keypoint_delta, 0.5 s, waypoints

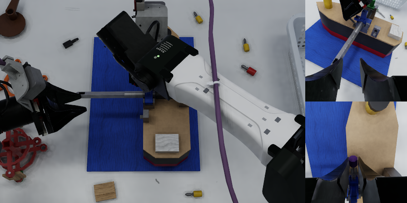R -1 743 365, 1 80 60, 100 -1 0, 15. L -142 718 284, 90 13 41, 42 -13 -90, 29. Camera 860, 1 93 37, 100 -1 0

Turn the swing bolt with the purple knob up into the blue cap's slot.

R502496471503476527492477527 L500500500502499496498500504
